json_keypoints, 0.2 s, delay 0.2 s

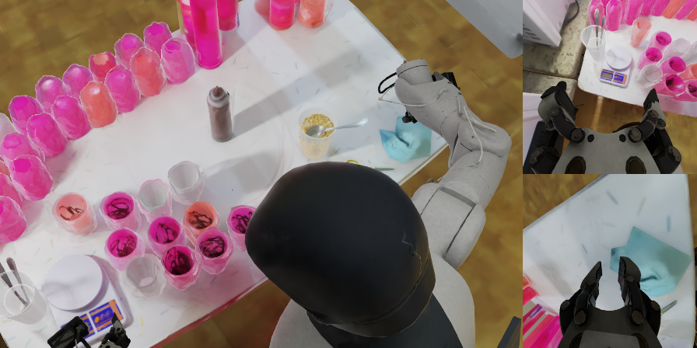R 230 -762 40, 3 -34 -94, -75 61 -25, 29. L 453 228 271, 80 -16 -58, -18 -98 2, 121. Camera -1 280 1573, 26 -37 -89, -82 -58 0
{"right": {"points": [225.4, -721.5, 152.3, 248.0, -777.4, 45.7, 211.1, -747.3, 33.4]}, "left": {"points": [356.8, 246.9, 340.0, 440.2, 158.7, 272.1, 465.4, 297.0, 269.1]}}

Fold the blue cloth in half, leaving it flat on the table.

{"right": {"points": [230.2, -726.3, 142.6, 251.5, -780.9, 35.2, 215.3, -751.2, 23.7]}}
